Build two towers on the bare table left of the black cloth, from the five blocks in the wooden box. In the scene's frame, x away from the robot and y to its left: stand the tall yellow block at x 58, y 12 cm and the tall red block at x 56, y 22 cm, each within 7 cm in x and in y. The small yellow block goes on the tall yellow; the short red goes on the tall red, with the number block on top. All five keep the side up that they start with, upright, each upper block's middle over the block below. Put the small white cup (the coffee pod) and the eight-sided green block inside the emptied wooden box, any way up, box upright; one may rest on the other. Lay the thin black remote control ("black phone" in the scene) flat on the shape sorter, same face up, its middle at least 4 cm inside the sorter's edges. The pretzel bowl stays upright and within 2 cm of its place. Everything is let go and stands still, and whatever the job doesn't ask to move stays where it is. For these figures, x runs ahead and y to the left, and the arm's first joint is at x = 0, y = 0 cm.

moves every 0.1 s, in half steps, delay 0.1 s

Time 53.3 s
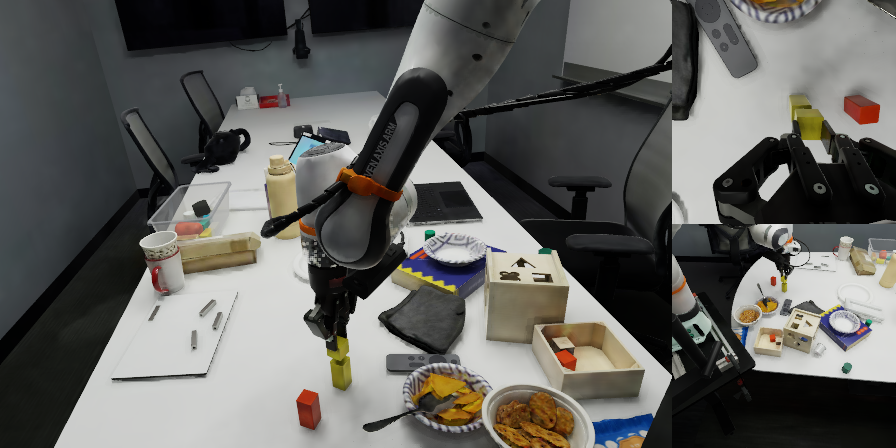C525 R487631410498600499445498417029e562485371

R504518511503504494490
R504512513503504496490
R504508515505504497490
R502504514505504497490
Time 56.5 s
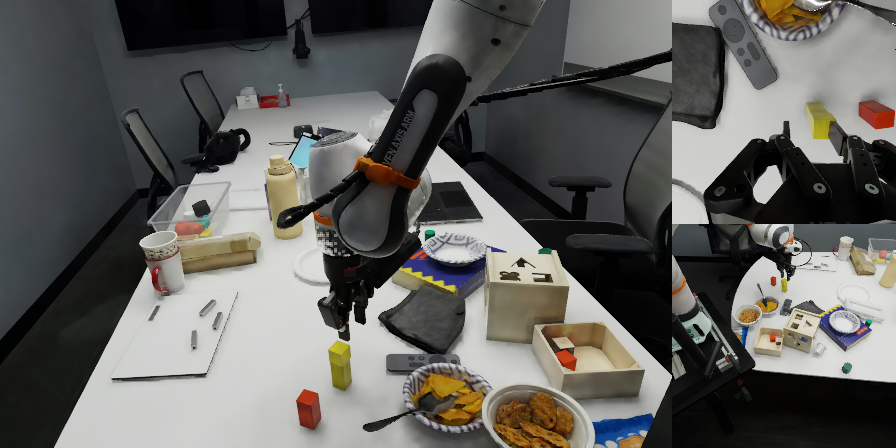C525 R496627414502600501440502420046e567481370

R615474476497506504500
R614476478497506504500
R616478479499506504500
R586478480
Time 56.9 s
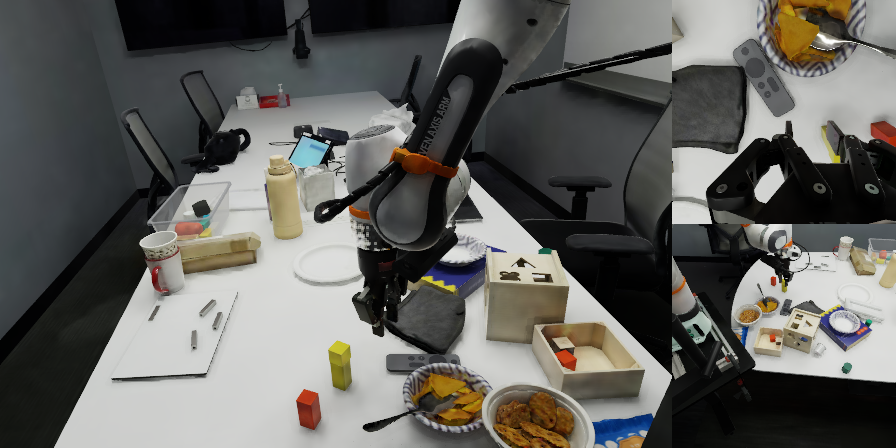C525 R511626413503600500436502423044e573475369

R584480480499504506500
R588480481499504506500
R599482484499506504500
R581482488
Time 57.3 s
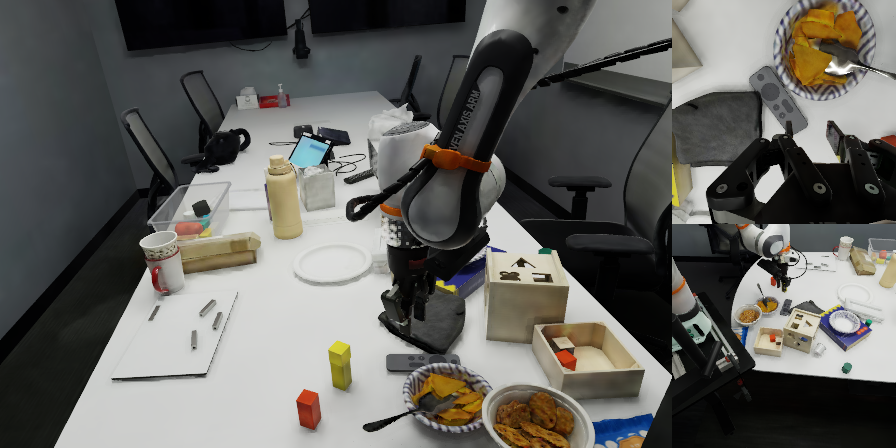C525 R523626412502600500433501425044e578472367

R583480486501504504500
R585480484501504504500
R599482484501506504500
R579482485
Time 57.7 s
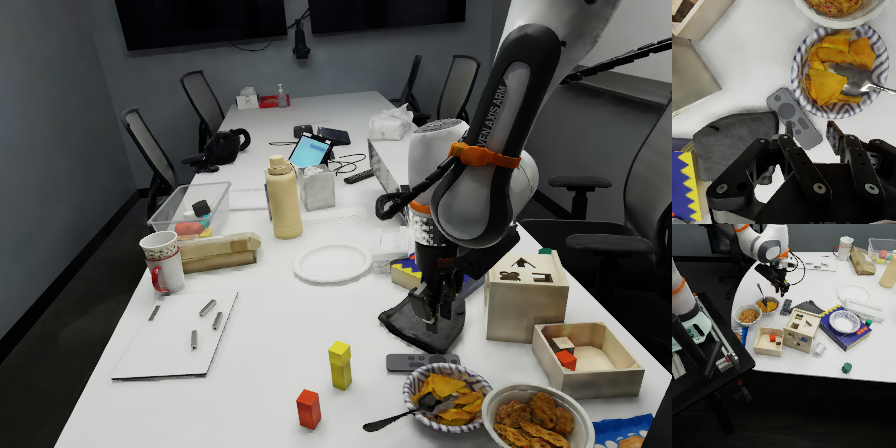C525 R534626411502600500430502428044e582469366

R583482486501504504500
R585480486501504504500
R597482486501506504500
R607482487501506504500
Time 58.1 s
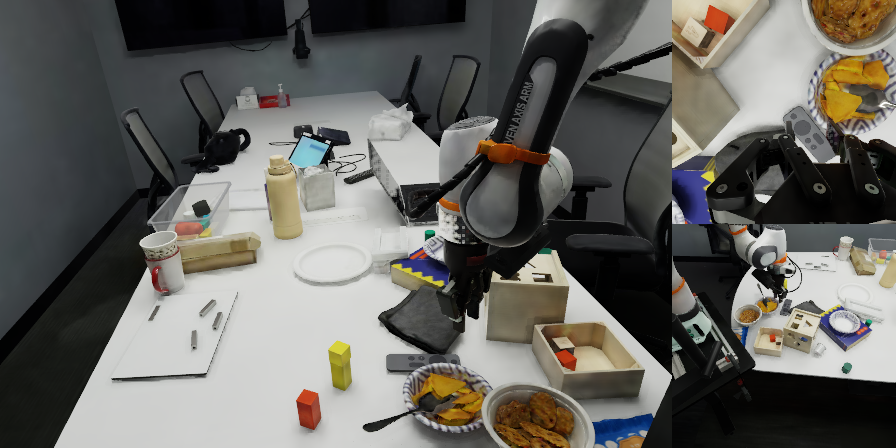C525 R546626411502600500428501431044e587467365

R611484486501508504500
R611486486501506504500
R579484485
R577488487501504504500
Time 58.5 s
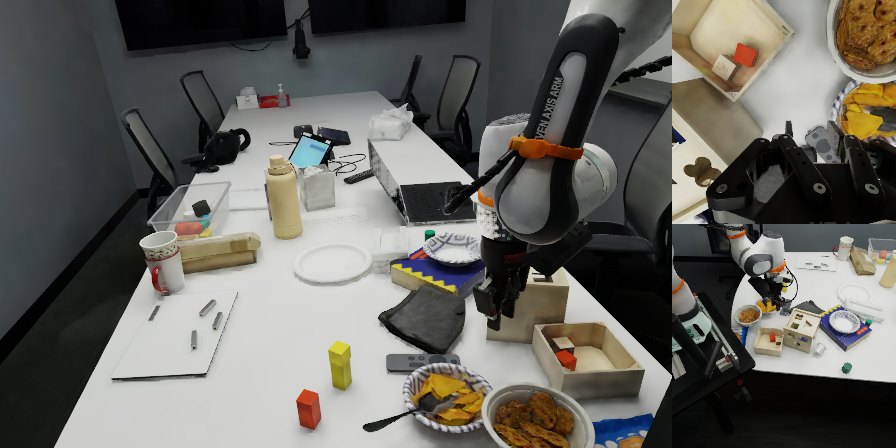C525 R561626411502600499424501435044e592465364

R581490488503504505500
R593494487504506503500
R603502487504506503500
R599508488
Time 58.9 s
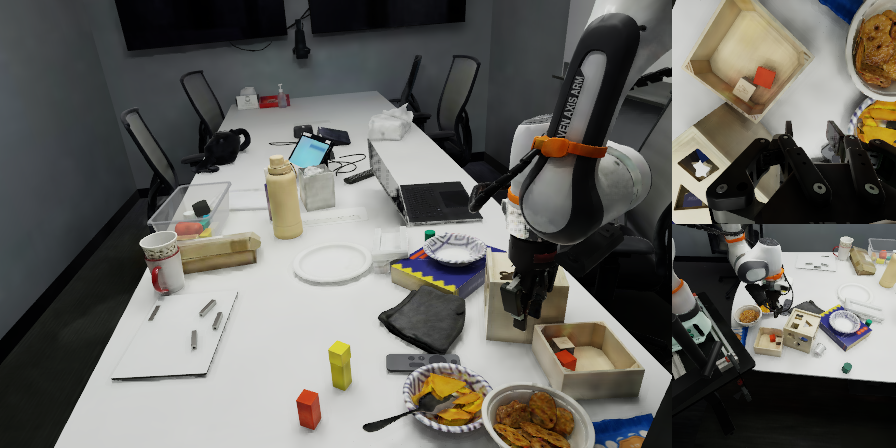C525 R572627410502600499422500438044e596464365

R587510488504502503500
R570510490
R552518489
R538524491502498502500
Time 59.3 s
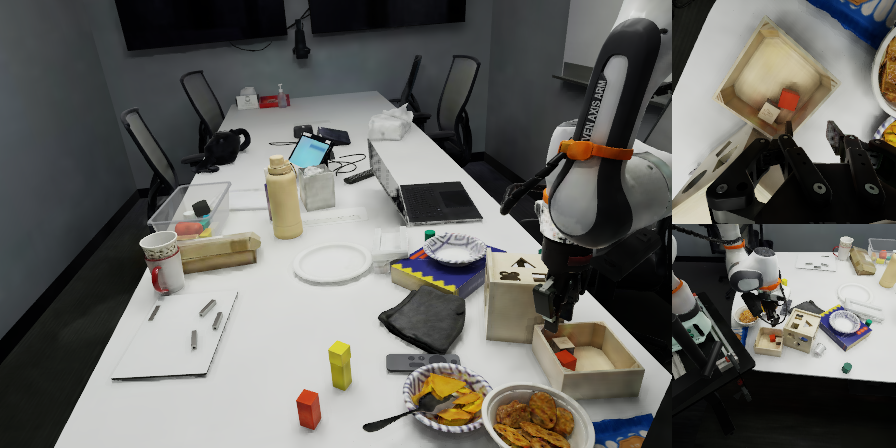C525 R584629409501600499419501441044e599465366

R527526492
R523524493
R521522495
R518518499
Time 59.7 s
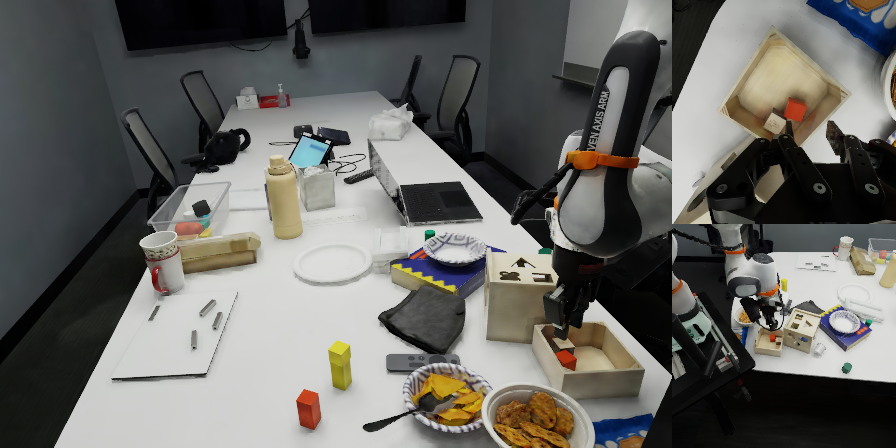C525 R588632408501600499419500442044e599467370

R518518501
R518516503
R516514504502496502500
R514508504
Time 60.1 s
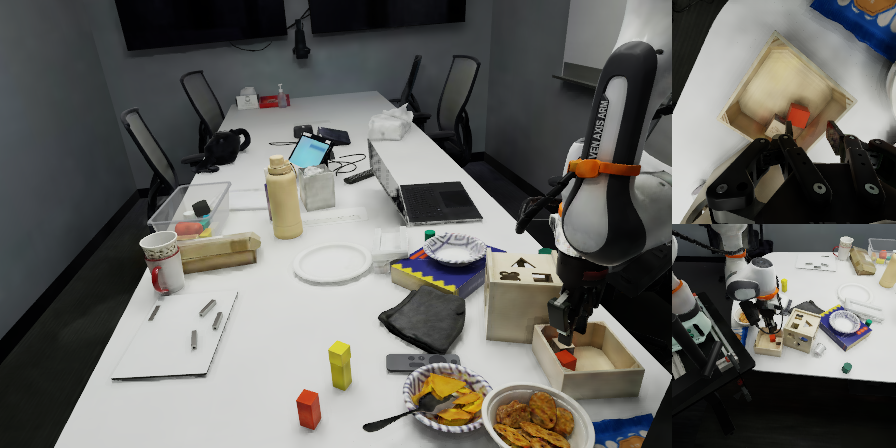C525 R589635408501600499419500442044e599468373

R509504505
R505502505
R503500505
R504498503
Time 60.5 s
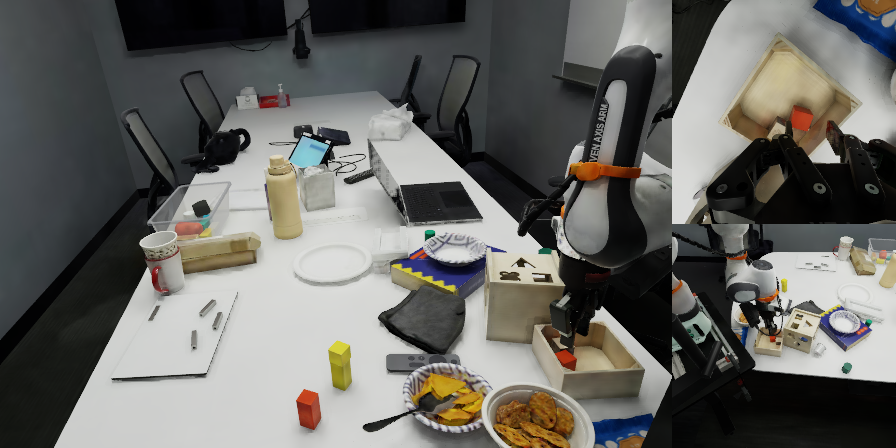C525 R590636408501600499418500442044e599469374

hold
hold
hold
R497500495
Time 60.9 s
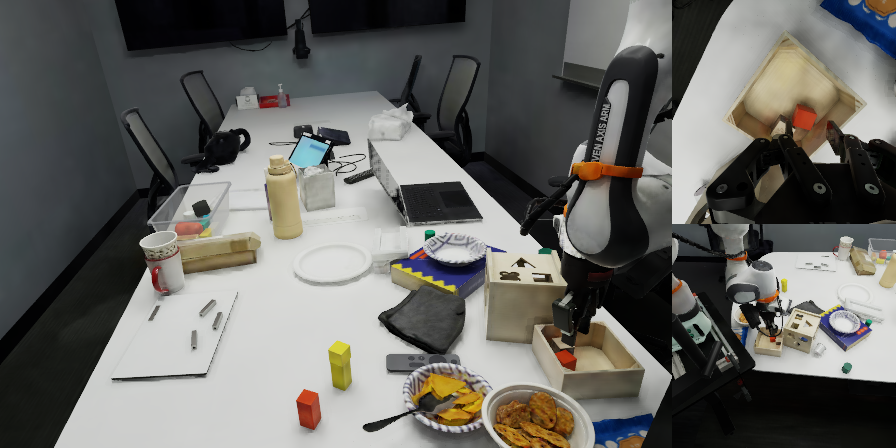C525 R591636409500600500420500441044e600469375

R497500495
R499500496
R501498496
hold
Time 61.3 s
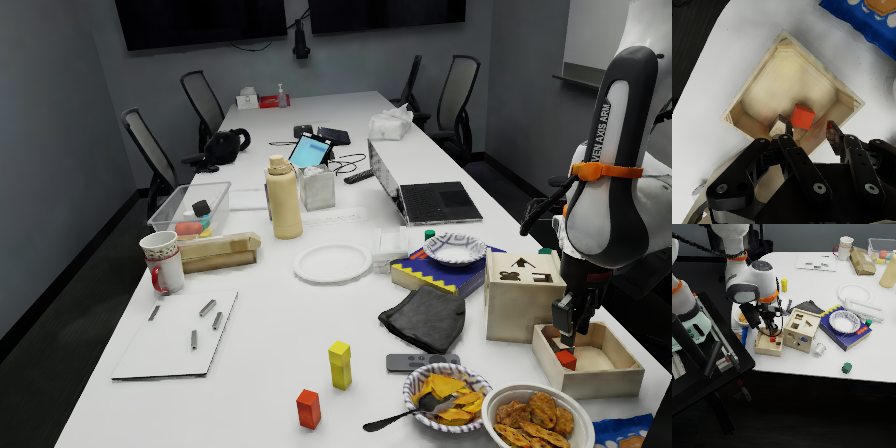C525 R591636409500600500420500440044e600469375

hold
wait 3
R500512500
R500526500500502500500
R502540500
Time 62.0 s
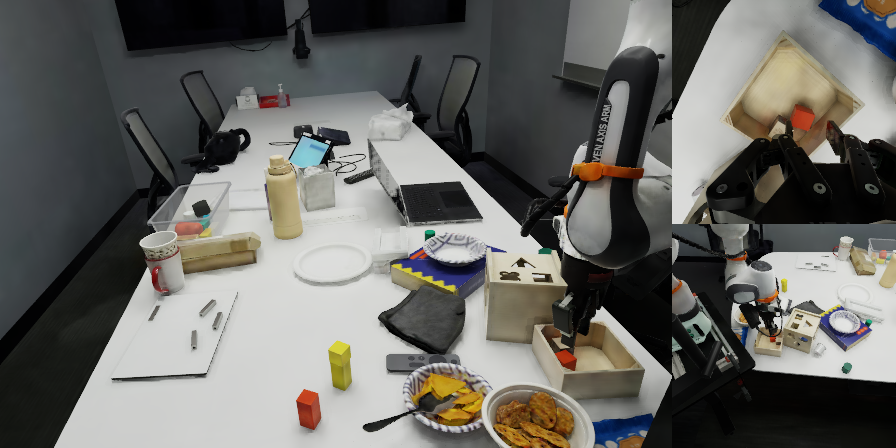C525 R591636408500600500420500440044e600470376

R502550500
R503544505500504498500
R504544511
R504542513
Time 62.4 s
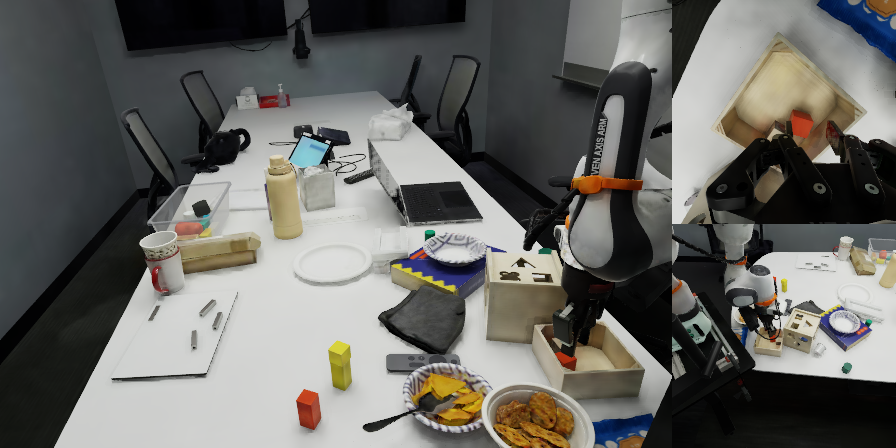C525 R590640407499600500420499440044e599473380

R504538513
R504534513
R504534513
R504532513
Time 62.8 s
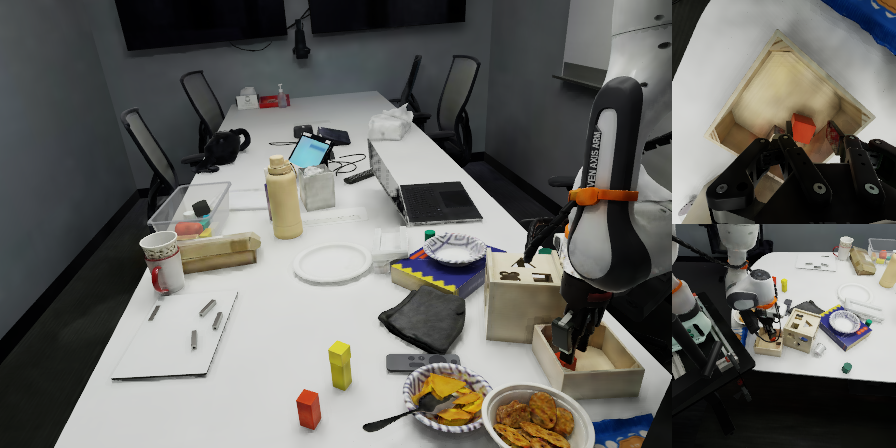C525 R590644407499600500420499440044e598477384

R504532513
R506530511
R506524511
R506520511
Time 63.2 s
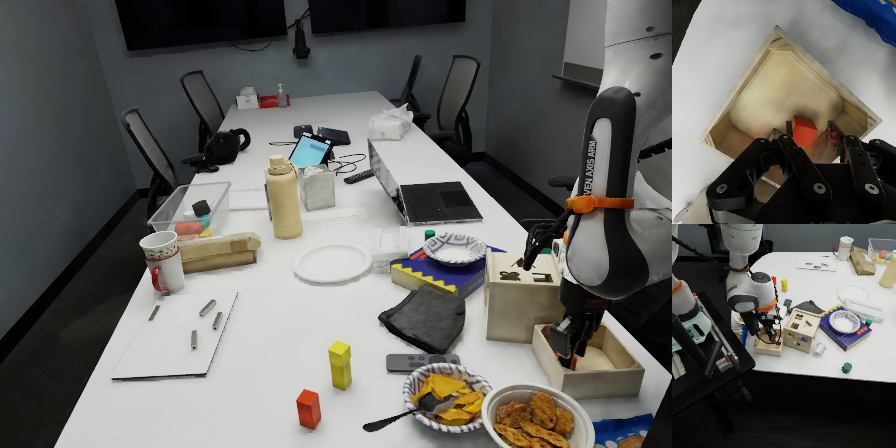C525 R590647407498600500420499440044e597480386

R506514513
R506512513
R506510511
R506510511
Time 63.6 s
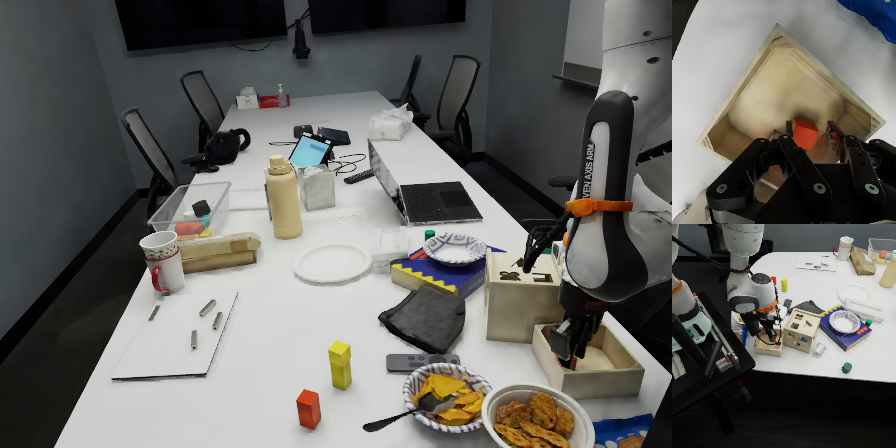C525 R590648407499600500420499441044e597481387

R503510508
R501508504
R500506502
hold
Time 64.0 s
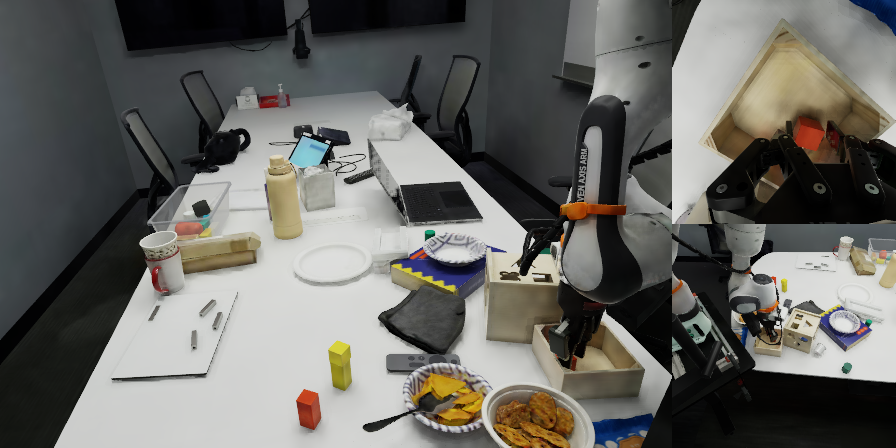C525 R591649408500600500419500441044e595482388

hold
hold
hold
hold
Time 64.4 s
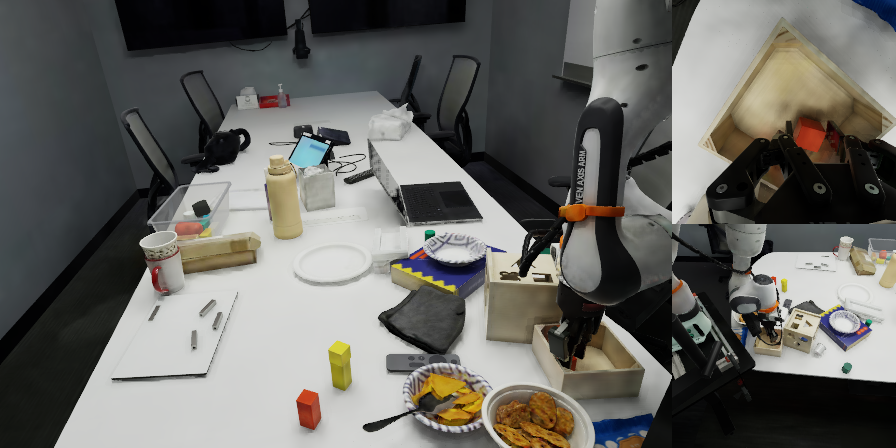C525 R591649409501600500419501442044e595482388

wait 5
R500496500500500500460
R500496500500500500460
R500496500500500500460
R500494498500500500468
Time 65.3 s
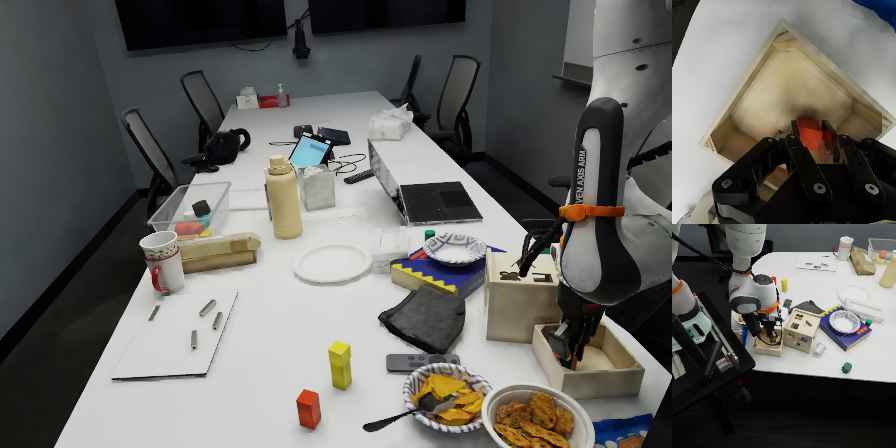C525 R591649409501600500419501442031e595482388

R505472493500500500469
R512450488500500500469
R512408486
R512374486
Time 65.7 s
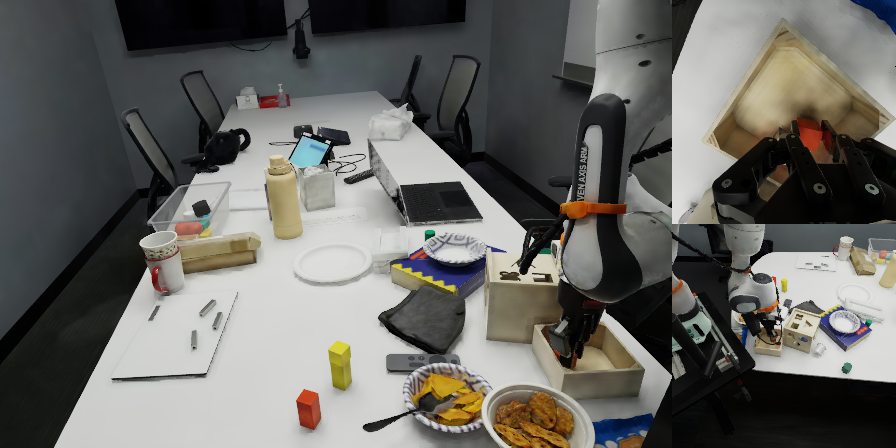C525 R591647409500600501419501442031e596479385

R484354484498496500490
R459346478498490500490
R431378472498488500490
R418412466498488500490
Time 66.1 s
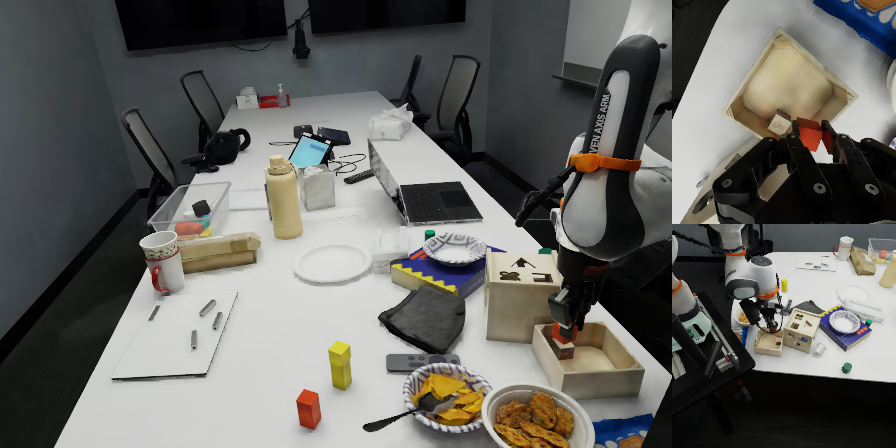C525 R588630409500600501419501441031e600466369

R414446465498490500490
R434472470498492500490
R431486474496492497490
R425492477496492497490
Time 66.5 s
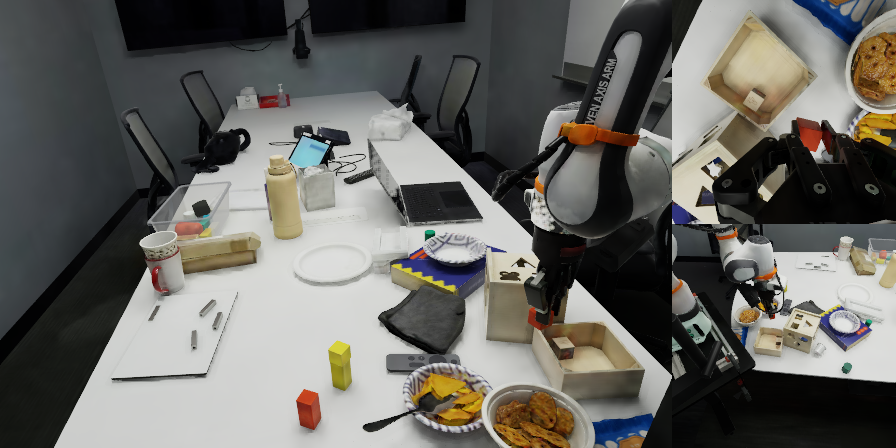C525 R576621406500600501423501436031e600460356

R412492479496490497490
R423492487498490498490
R421494488498488498490
R419498490498488498490
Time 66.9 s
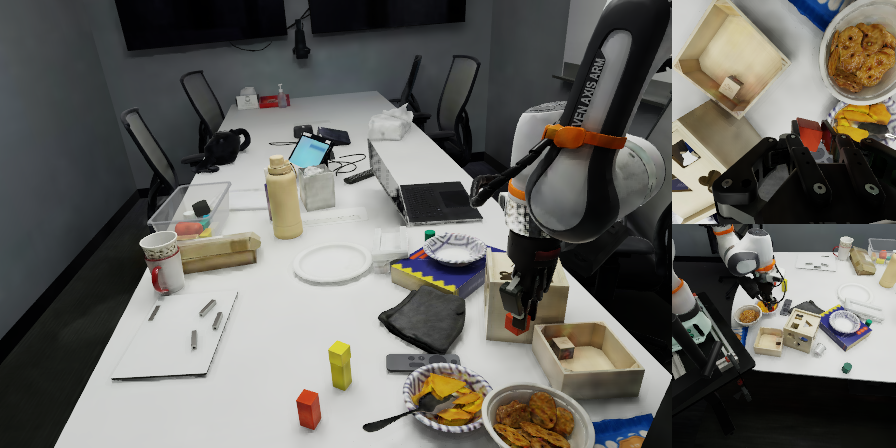C525 R564620402499600501426500433031e597460354

R409502489496486497490
R423504491496488497490
R419508490496488497490
R415510489497488495490
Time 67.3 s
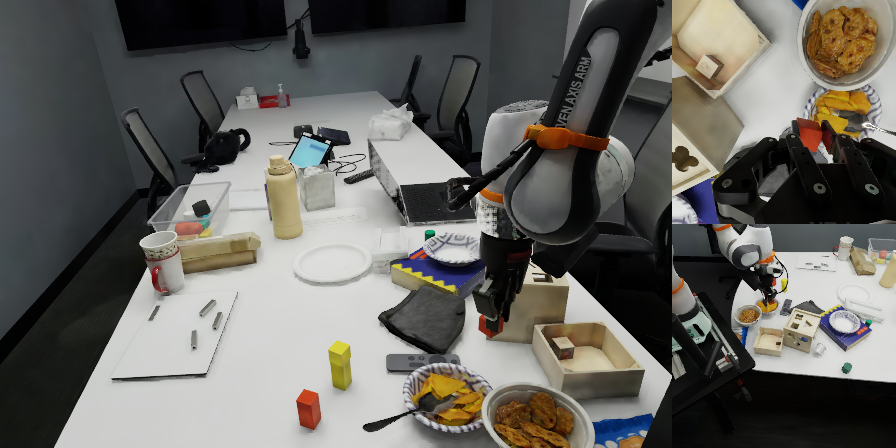C525 R553619401499600502429500429031e594460354

R405512488497486495490
R421512488497488495490
R417512490497488495490
R415512489497486495490
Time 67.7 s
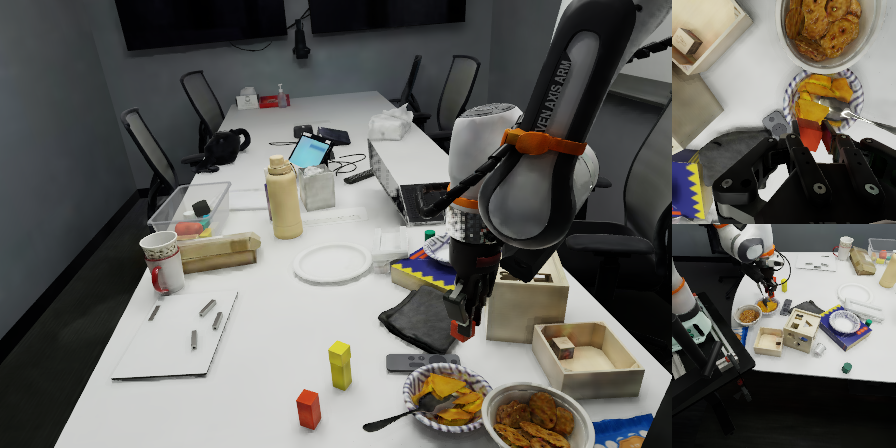C525 R541619399499600502434501425031e590461355

R405512488497486495490
R421512490497488495490
R419514490497488495490
R415514489497486495490
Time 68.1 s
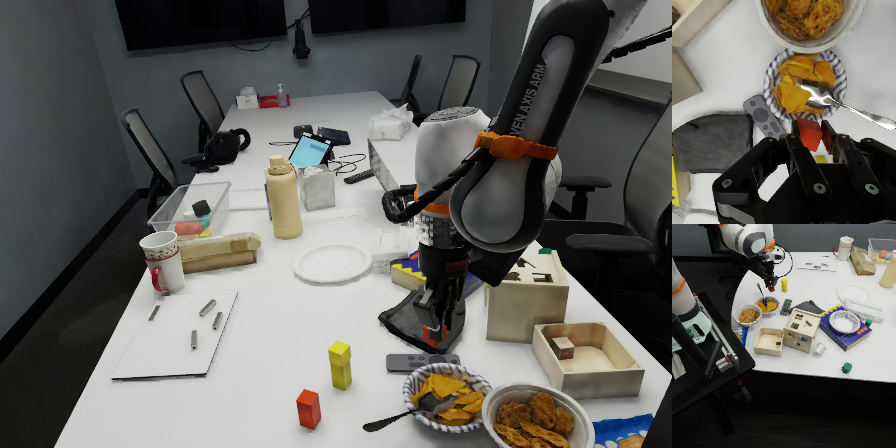C525 R529619397499600502438501422031e585463356

R405514488497486495490
R419514490497488495490
R417516490497488495490
R414516491497488495490
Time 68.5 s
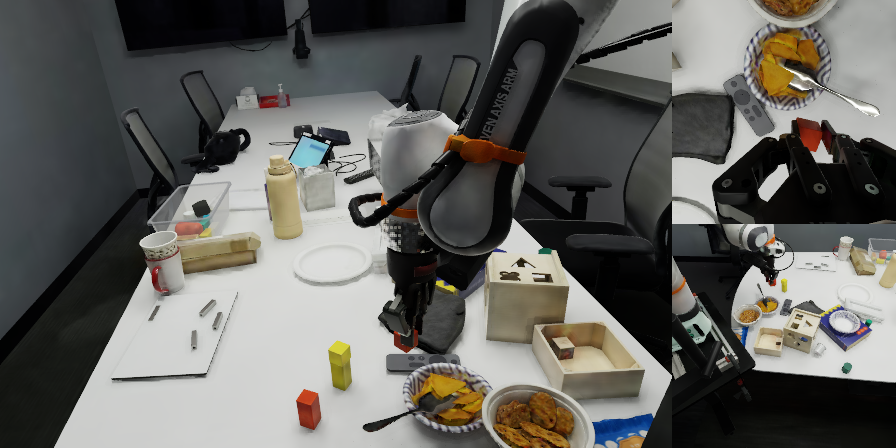C525 R517618395498600501443500418031e581465357

R404516490497486495490
R421516490499488496490
R417518490499490496490
R413520489499490496490
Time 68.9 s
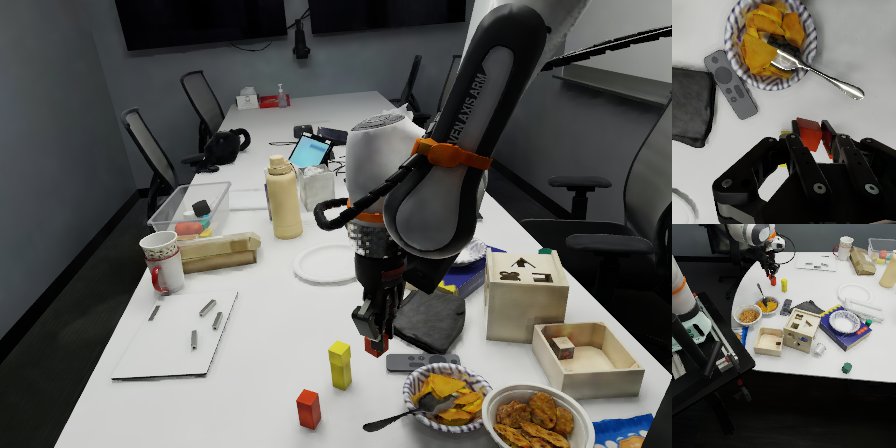C525 R505618393498600501447500415031e576468359

R405520488499488494490
R421518490499490494490
R416524492499490496490
R414530491499490496490e449552531
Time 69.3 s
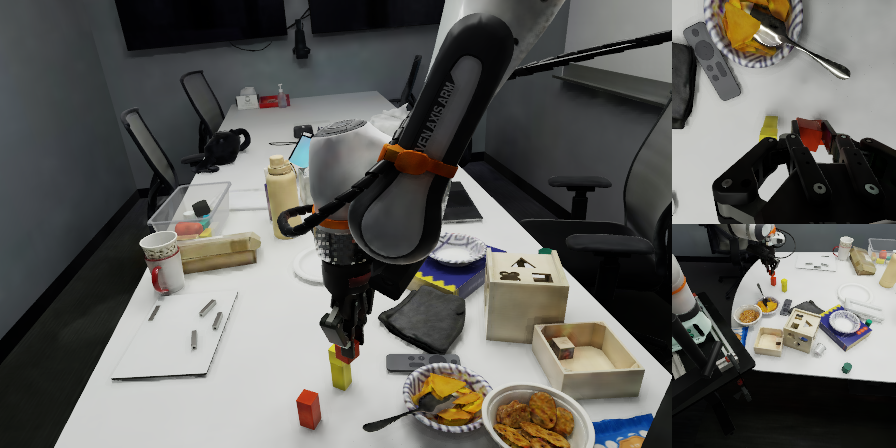C525 R493619391498600501452500413031e570472360

R410534491499490496490
R416546492497492493490
R426554493497492493490
R440556497499494496490
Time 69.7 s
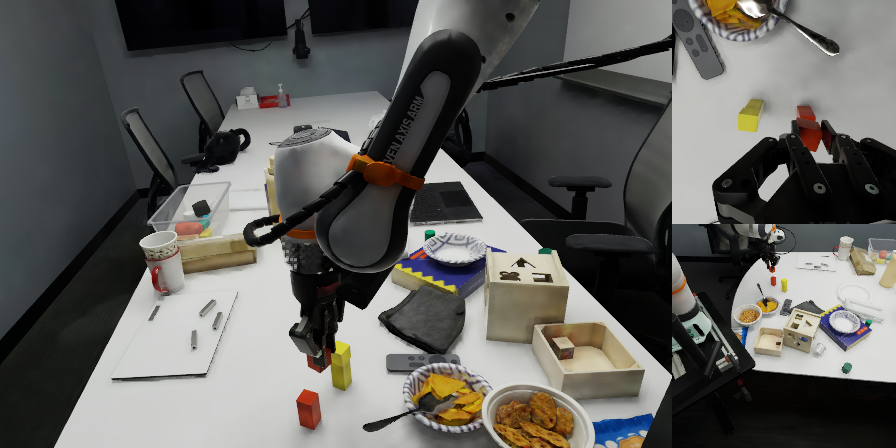C525 R482621389498600501455500410031e565477362

R458558500499496496490
R475556502
R487550506
R491544507
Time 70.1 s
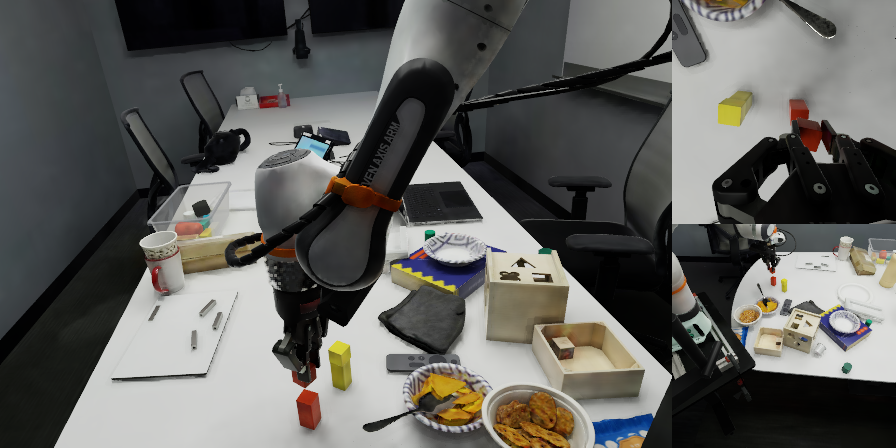C525 R477627388499600500457499410031e560483364

R493538507
R493536507
R493536507
R493536507
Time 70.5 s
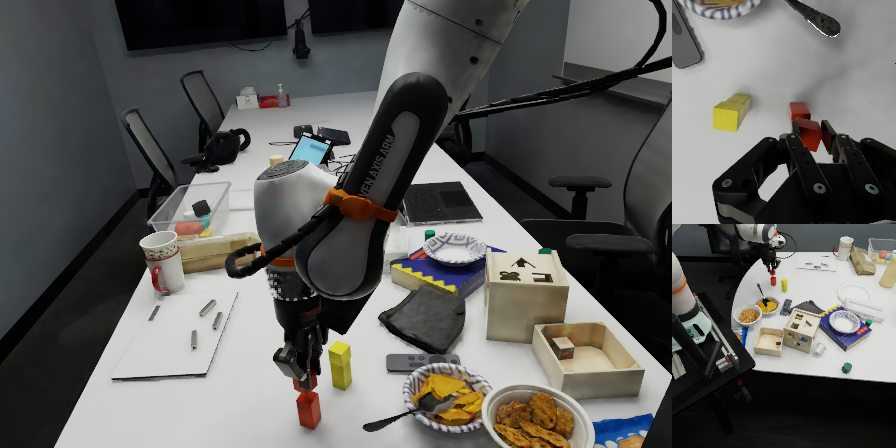C525 R477630388500600499457499410031e558485366

R491534507
R491528507
R491524507
R491520507
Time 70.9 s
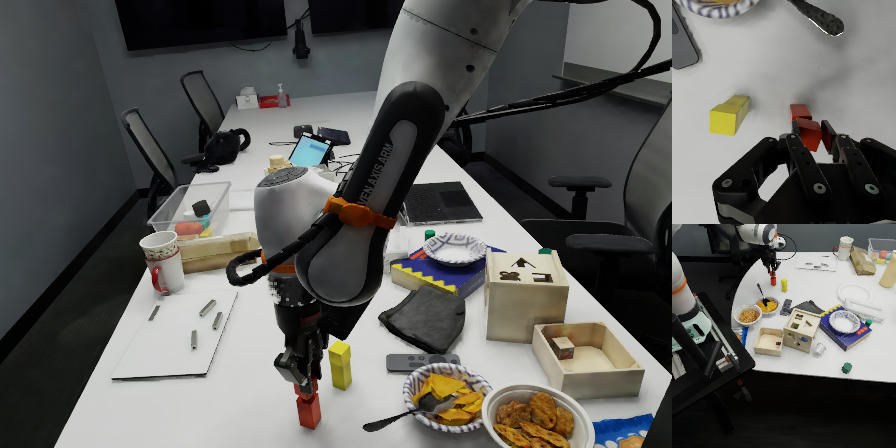C525 R477632388500600499457499410031e557487366

R493518507
R493518505
R493518505
R493516505
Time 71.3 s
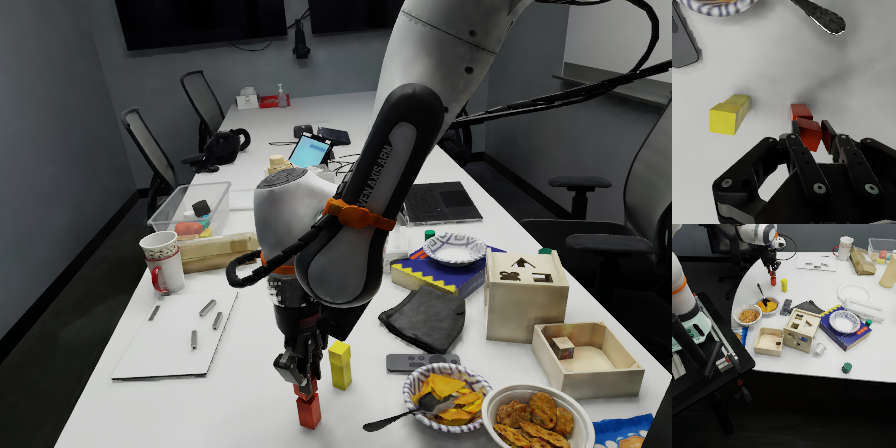C525 R476633388500600499457500410031e557487366

R495512503
R498506502
hold
hold
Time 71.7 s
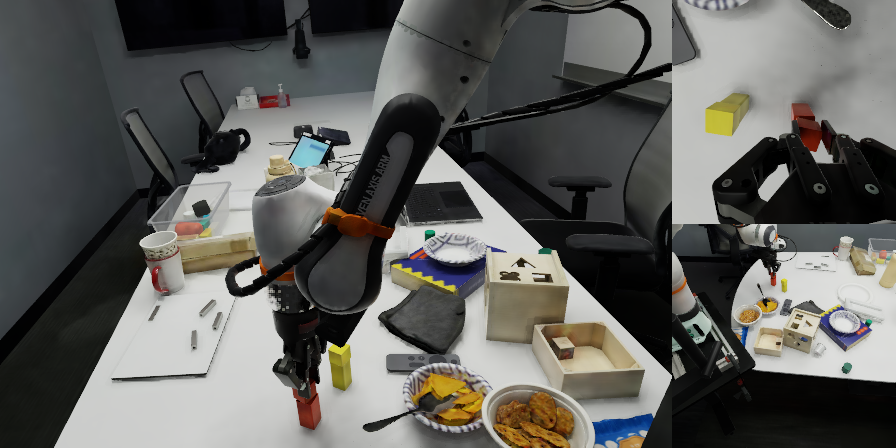C525 R476635389500600500457500410031e555489367

R500496500
R502496500
hold
R502498498
R502498498
R502498498
R502498498
R502498498
R507498497
R510498497
R510500497
R510504497
R510506497
R508508497
R507506497
R507506497
R505506497500500500520
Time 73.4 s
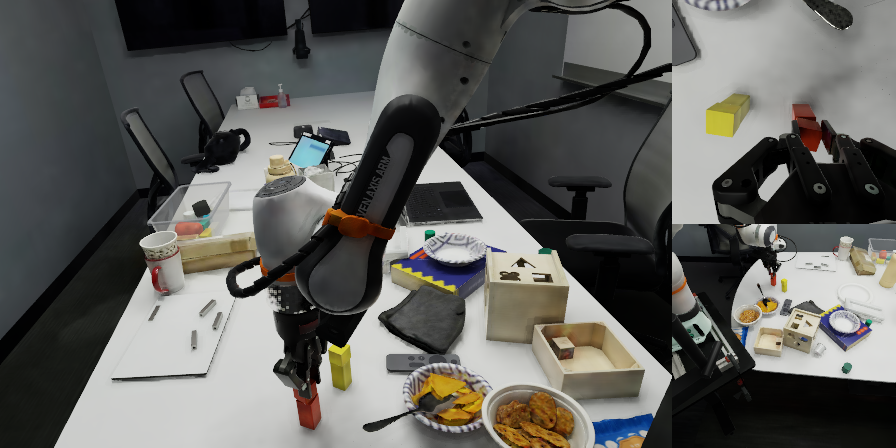C525 R476636389501600500457500410031e555489367

R505504497500500500520
R505504497500500500520
R502502498500500500513
R504474503
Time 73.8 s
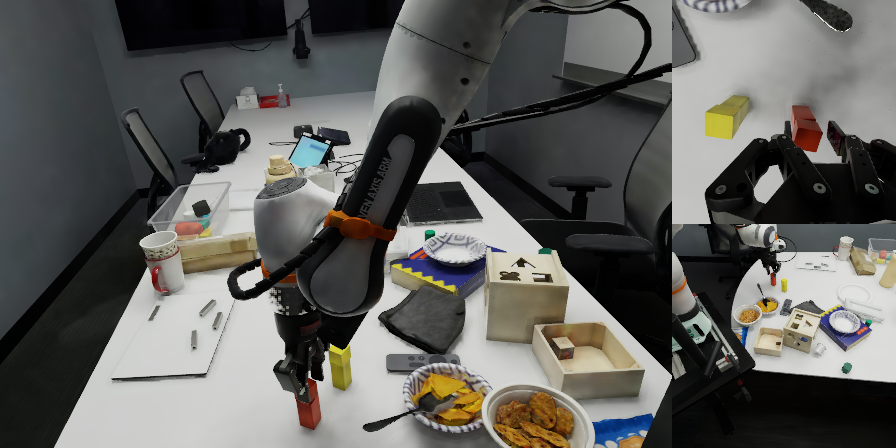C525 R476636389501600500457500410048e555489367

R503444505500504500500
R531434511502508500500
R560432515502514500500
R585440514500516498500
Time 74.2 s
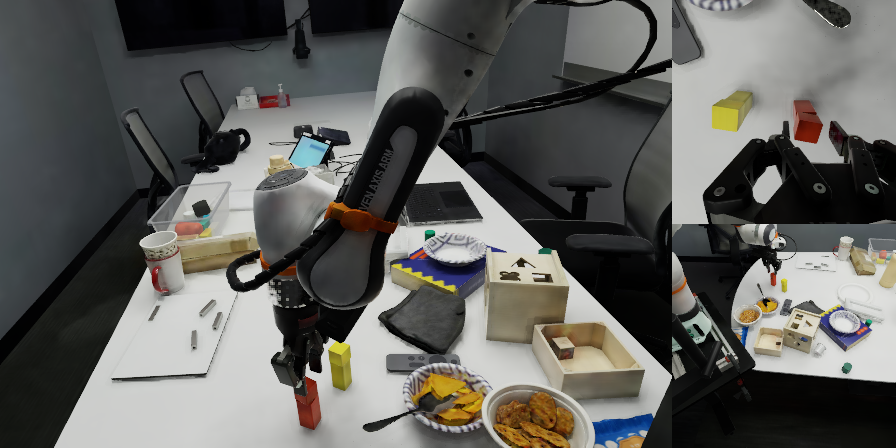C525 R476632390500600502456501410050e557486366

R601454515500520498493
R605464515500522500493
R609470514500524500494
R584476506500518502500
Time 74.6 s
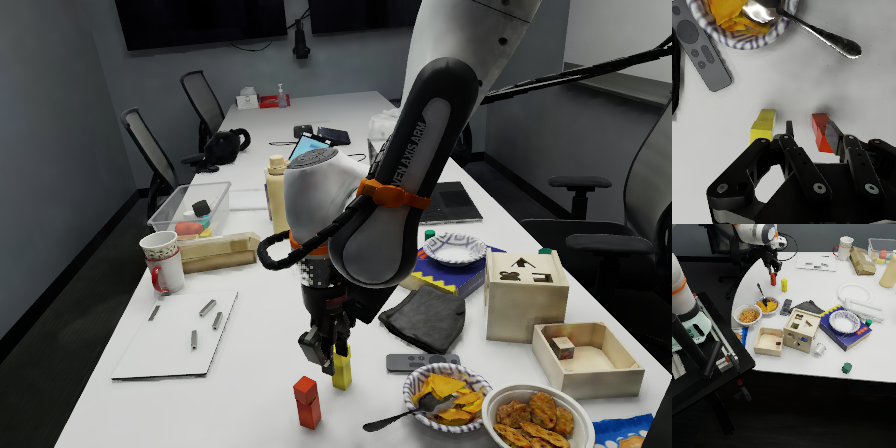C525 R489627394501600503448503415043e564479364

R584478506500520502500
R586480507500522502500
R595482512500524502500
R575482509500520502500
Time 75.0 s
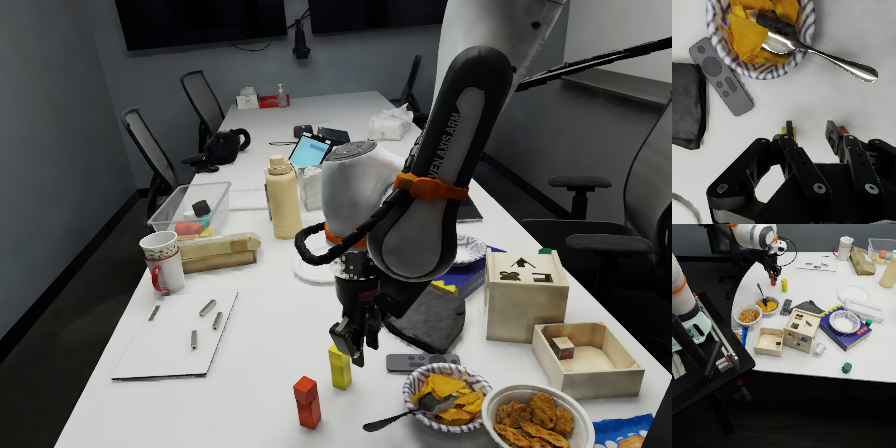C525 R501627396501600504440504420043e569475363

R579482512502522502500
R581482512502524502500
R593482514502526502500
R575482509502520502500
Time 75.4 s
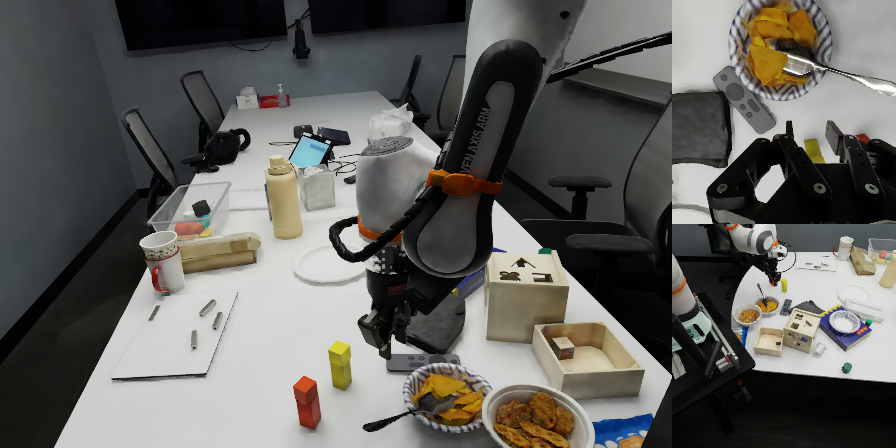C525 R513626399500600505431504427043e573471362

R577482511502522502500
R581482514504524503500
R590484517504528503500
R575484513504522501500
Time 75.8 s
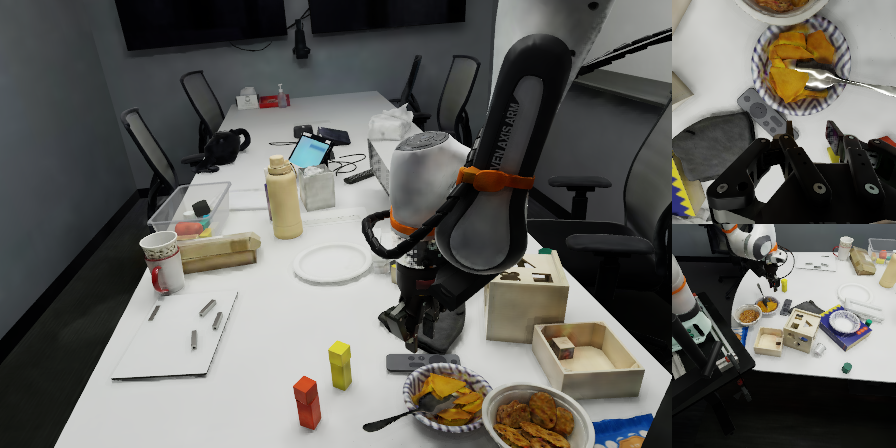C525 R524626401500600506423504436043e577469361

R577484513504522501500
R579484514504522503500
R588486517504526503500
R571486512504520503500
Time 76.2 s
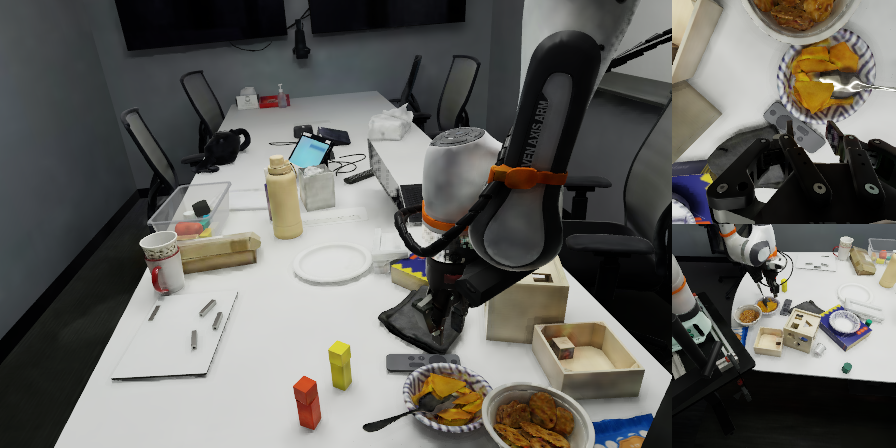C525 R536626404500600508416505446043e580467360

R573486513504520503500
R577486513504522503500
R586486517504524503500
R569486512502518502500
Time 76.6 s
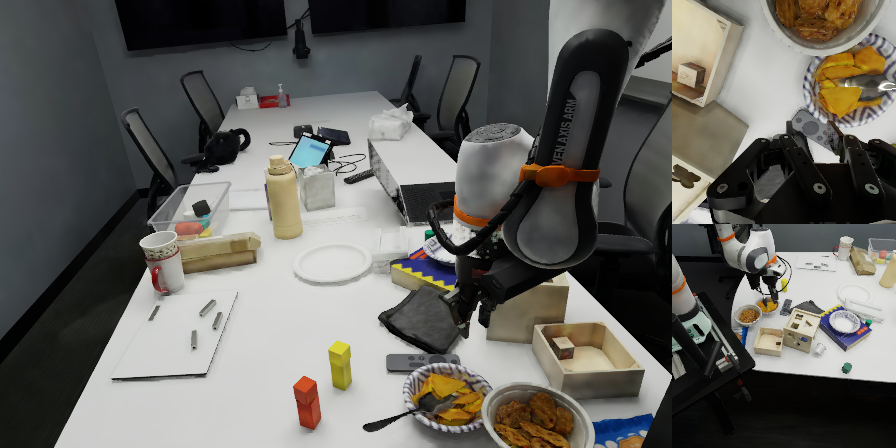C525 R548626407500600510410504457043e583466360

R571486512504520503500
R575488515504520503500
R586490519504524503500
R569490514502518502500
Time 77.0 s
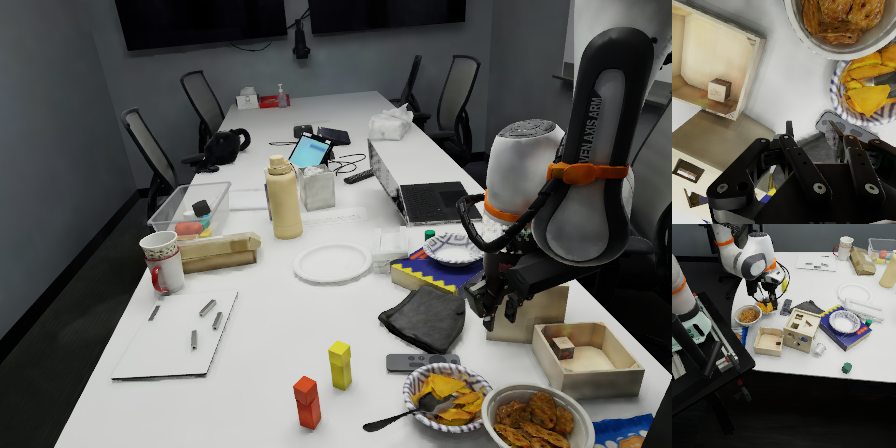C525 R559626409500599512406504467043e586465361

R569492514502518502500
R572496517504518503500
R588498523503520505500
R570500518502516502500
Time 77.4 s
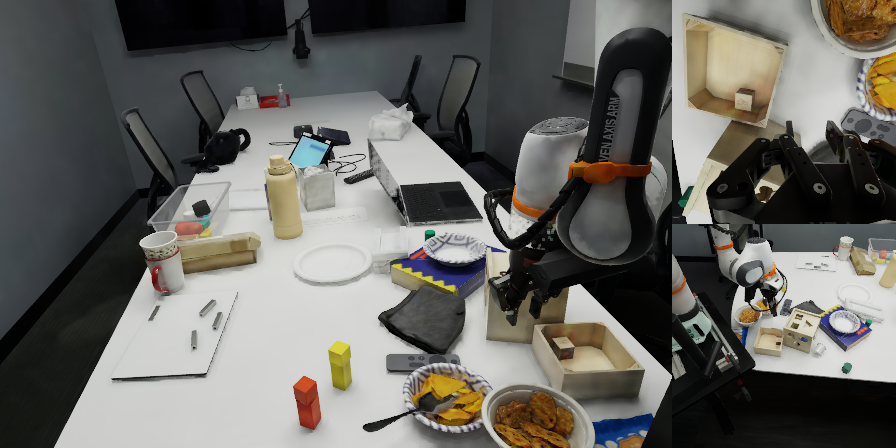C525 R570626412500599513403503477043e589465362

R574508519502516502500
R574516521502514502500
R576522521502512502500
R574524521502510500500
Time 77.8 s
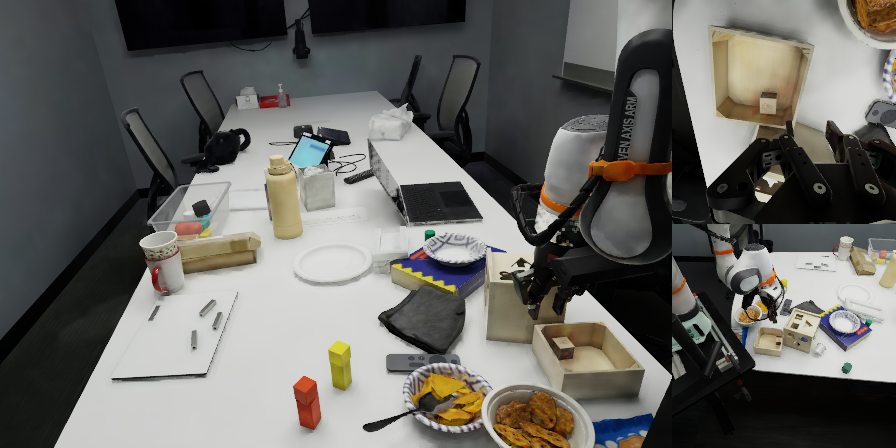C525 R580626414499599514401501488043e592465364

R560530517500506498500
R544532515500502498500
R532534513
R528532514500498498500
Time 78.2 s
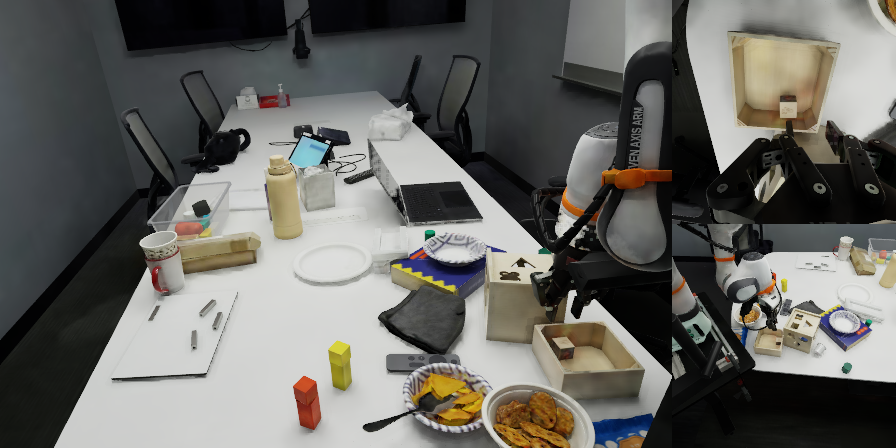C525 R588629415499599515400500494043e592468370

R526530518
R523528520500498498500
R521526521
R519524521
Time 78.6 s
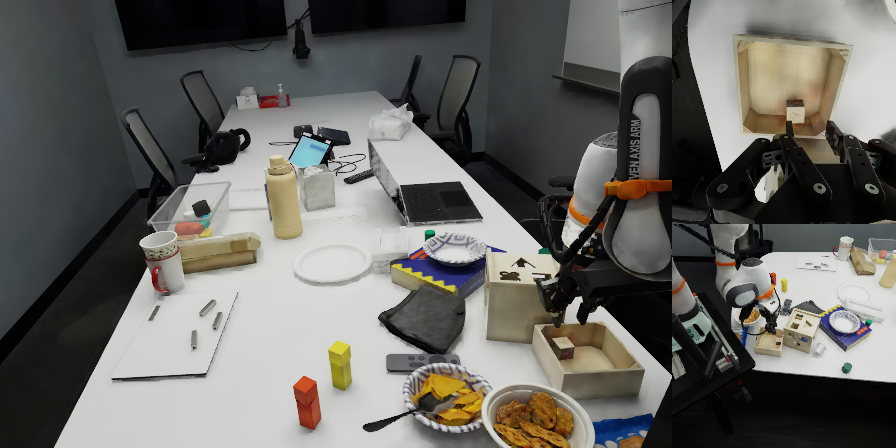C525 R591632415499599515400500496043e591471374

R515522518500498498500
R512518518
R508514515
R506512515
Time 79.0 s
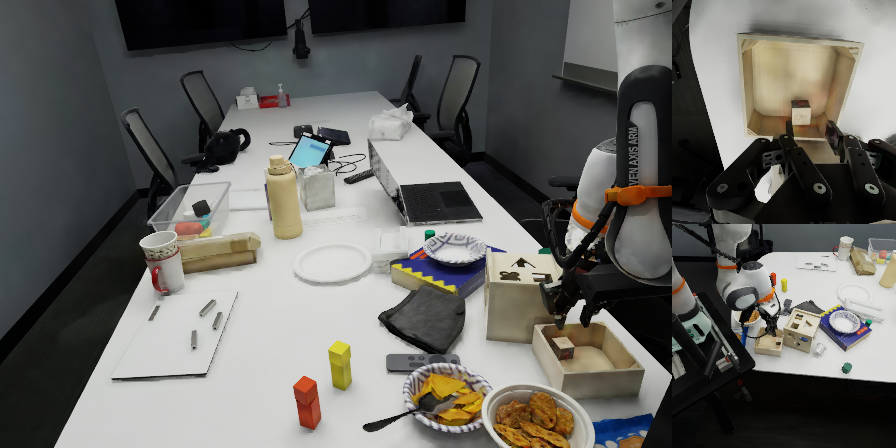C525 R592634415499599516400500497043e590473376

R506510515
R504508515
R504508515
R504508513
